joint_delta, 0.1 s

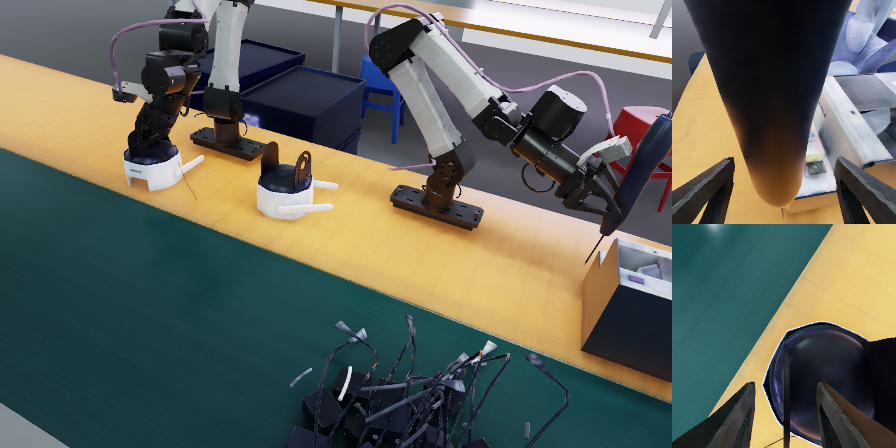R joints 13 67 41 -53 33 67, 223 -323 123, 29 -49 -82, -85 -52 2, 40. L joints 81 48 16 12 1 -3, 50 586 173, 16 92 -35, 99 -15 5, 65. Camera 881 421 580, -75 -32 -58, -44 90 7

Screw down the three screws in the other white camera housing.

R499498499502496502501 L498499499502498500501
